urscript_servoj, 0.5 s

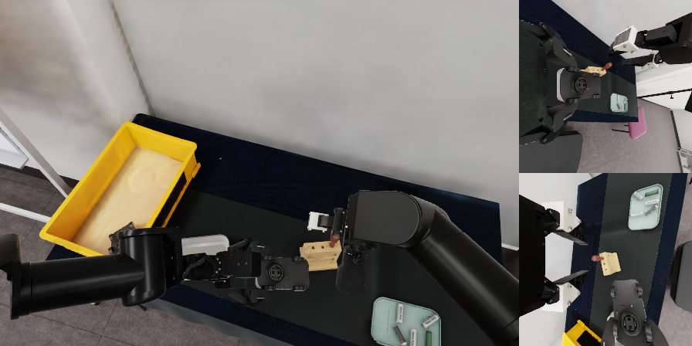R joints -67 -17 87 -60 63 -38 48, 608 -52 191, 38 5 -92, -14 99 0, 83. L joints -41 48 -86 -92 31 10 -10, 444 69 191, 37 -63 -68, -93 -30 -22, 76. Camera 179 20 1058, 51 17 -84, 31 -95 0
servoj([-1.1714, -0.2989, 1.5201, -1.0453, 1.1022, -0.6654, 0.8341]) # right
rq_move(0) # right
servoj([-0.7241, 0.8420, -1.5070, -1.5978, 0.5436, 0.1743, -0.1768]) # left
rq_move(21) # left

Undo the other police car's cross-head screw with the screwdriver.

servoj([-1.1338, -0.2395, 1.5395, -0.9341, 1.1717, -0.6463, 0.7454]) # right
rq_move(145) # left
